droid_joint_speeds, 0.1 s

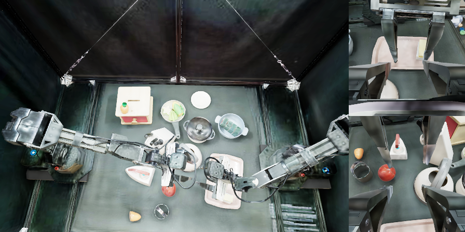R joints 27 -13 49 -75 33 101, -72 -95 148, 19 77 -61, 97 -24 -1, 48. L joints -7 6 22 0 5 1, -60 -59 181, -11 -83 -55, -99 13 0, 48. Camera -210 -12 1015, 40 2 -91, 3 -100 -1

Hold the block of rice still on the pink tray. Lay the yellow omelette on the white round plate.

[0.43, -0.11, 0.23, 0.24, 0.23, 0.16, 0.24, -0.08, 0.41, -0.68, -0.29, 0.64, 0.33, 0.23]
